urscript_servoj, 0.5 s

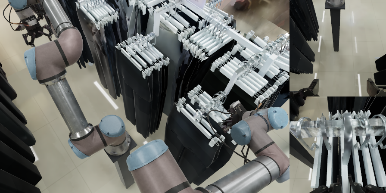R joints 80 -100 118 -102 -62 -281, 416 -65 1182, 0 47 -88, 100 1 0, 13. L joints 173 -55 48 -59 -93 -6, -41 875 1231, 0 -42 -91, -100 -1 0, 87. Camera -163 -208 2127, 34 43 -84, 79 -62 0
servoj([1.3905, -1.7412, 2.0560, -1.7858, -1.0813, -4.9101]) # right
rq_move(216) # right
servoj([3.0136, -0.9515, 0.8452, -1.0238, -1.6257, -0.1127]) # left
rq_move(0) # left

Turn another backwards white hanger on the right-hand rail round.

servoj([1.4168, -1.7350, 2.0595, -1.8100, -1.0784, -4.8806]) # right
rq_move(254) # right
